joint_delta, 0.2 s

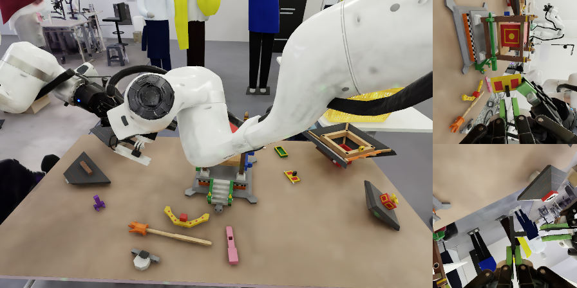R joints 44 20 13 -98 -74 144 -57, 496 208 236, 79 26 -56, -1 91 40, 6. L joints -19 12 33 -111 -62 77 35, 509 276 229, -22 -90 -37, 6 -39 92, 12. Camera -101 18 577, 82 1 -57, 3 -100 2

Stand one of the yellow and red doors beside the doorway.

R498482500475501497493494 L500502501502500497500501
